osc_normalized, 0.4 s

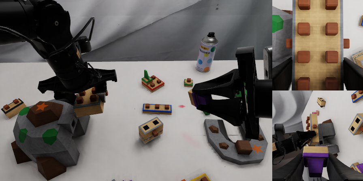R 258 -124 237, 46 80 -38, -21 -32 -92, 31. L 340 118 160, 22 -5 -97, 10 -99 7, 63. Camera 27 -15 471, 73 4 -68, 0 -100 -5

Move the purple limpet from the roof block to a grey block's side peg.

[0.000, -0.002, -0.001, 0.000, 0.000, 0.000, 0.61, 0.221, -0.132, -0.263, 0.090, -0.088, 0.151, -0.04]
